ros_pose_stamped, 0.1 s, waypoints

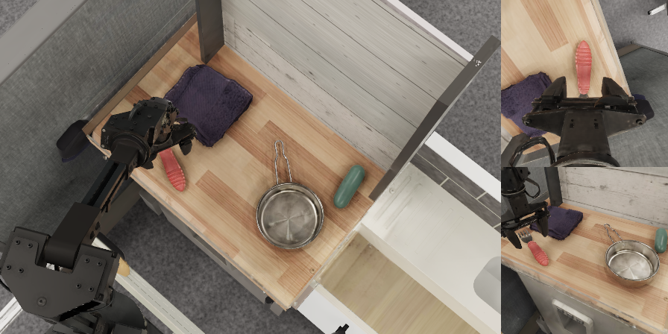R 233 116 48, 0 1 -100, -91 42 1, 44. Camera 100 -168 1037, 19 17 -97, 66 -75 0
pose: {position: {x: 0.2326, y: 0.1163, z: 0.0482}, orientation: {x: -0.541, y: 0.841, z: 0.004, w: 0.001}}
gripper: {position: 0.0442}

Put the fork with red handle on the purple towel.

pose: {position: {x: 0.2335, y: 0.1146, z: 0.0273}, orientation: {x: -0.539, y: 0.842, z: 0.000, w: -0.008}}
gripper: {position: 0.0441}
